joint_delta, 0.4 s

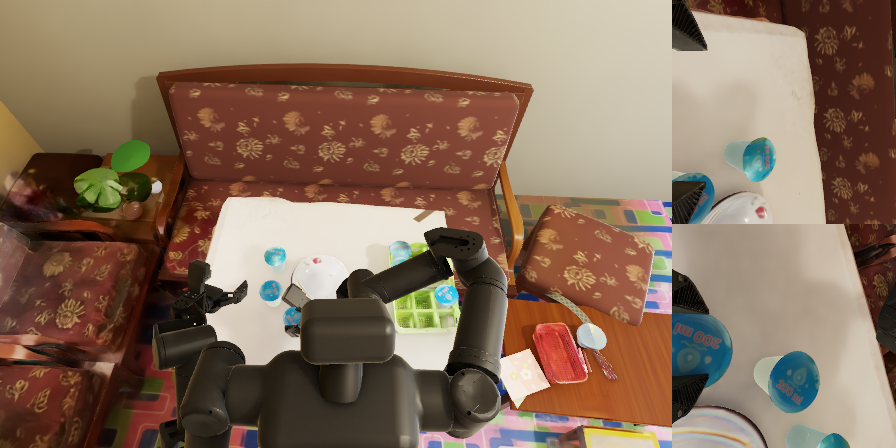R joints 90 -161 -64 -124 -108 20 -44, 282 137 77, 25 52 -82, 90 -43 0, 54. L joints 21 12 28 -153 -6 73 -49, 375 328 150, 78 -23 -58, -26 -96 3, 108. Camera -140 2 1232, 55 2 -84, 4 -100 0

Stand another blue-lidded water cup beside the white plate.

R515504491503505514497516
